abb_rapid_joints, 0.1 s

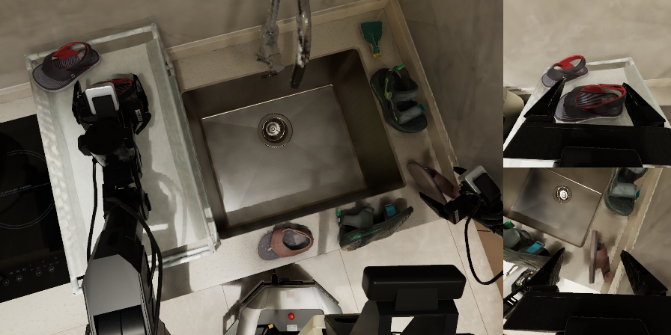R joints 3 77 -35 -20 17 -27, 358 -259 314, 58 34 -74, 57 -82 6, 94. L joints 12 93 -66 -43 4 4, 546 441 444, 94 28 -22, 24 -95 -18, 94. Camera 295 194 1054, 14 -3 -99, -2 -100 3
T_ROB_R: MoveAbsJ [3.3,76.6,-35.3,-19.7,17.1,-26.8], vmax, fine, tool0;
T_ROB_R: g_MoveTo 93.9;
T_ROB_L: MoveAbsJ [12.1,92.8,-65.6,-43.3,4.3,3.8], vmax, fine, tool0;
T_ROB_L: g_MoveTo 94.2;

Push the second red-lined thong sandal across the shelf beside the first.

T_ROB_R: g_MoveTo 94.6;
T_ROB_L: MoveAbsJ [12.2,92.6,-65.5,-43.2,4.5,3.5], vmax, fine, tool0;
T_ROB_L: g_MoveTo 94.1;
